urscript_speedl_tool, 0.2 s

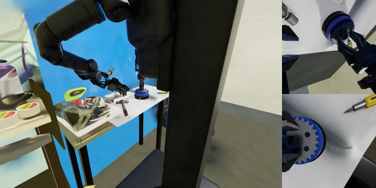R 7 313 986, 0 100 -1, -15 -1 -99, 50. L -104 286 835, 85 50 17, 51 -71 -48, 29. Camera 393, 0 35 94, 100 0 0

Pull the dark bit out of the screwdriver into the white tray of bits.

speedl(in_tool([0.000, 0.000, 0.000, 0.01, -0.03, 0.00]), a=5) # right
rq_move(130) # right
speedl(in_tool([0.000, 0.000, 0.000, 0.00, 0.00, 0.00]), a=5) # left
rq_move(185) # left
